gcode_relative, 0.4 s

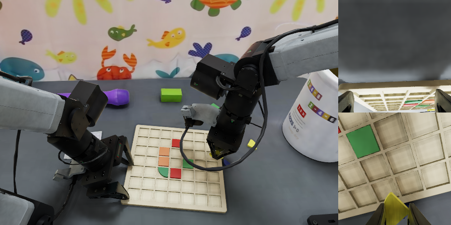R 188 -53 50, -1 9 -100, 87 -49 -5, 22. L 145 159 21, -3 -53 -85, 99 -12 4, 80. Camera -151 123 521, 70 -11 -70, -9 -99 6

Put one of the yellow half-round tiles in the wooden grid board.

T1 G91 G1 X11.9 Y13.5 Z-8.1 A-2.5 B-0.4 C-14.1 S17.8
T2 G91 G1 X0.0 Y0.0 Z0.0 A0.0 B0.0 C0.0 S80.4
